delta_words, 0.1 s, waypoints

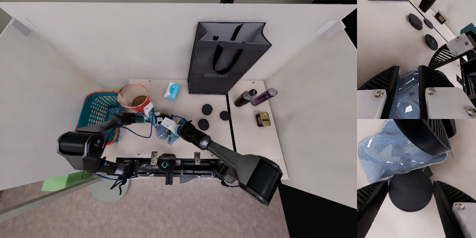R -32 637 110, -28 95 17, 54 1 84, 73. L -72 631 188, 90 42 11, 36 -58 -73, 28. Camera 690, 0 96 28, 100 0 0

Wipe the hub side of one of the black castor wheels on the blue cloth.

R left 7 up 8 away 4 tipaway 1 tipleft 2 close 18 L right 2 down 8 near 8 tipnear 1 cw 1 tipleft 1 close 2
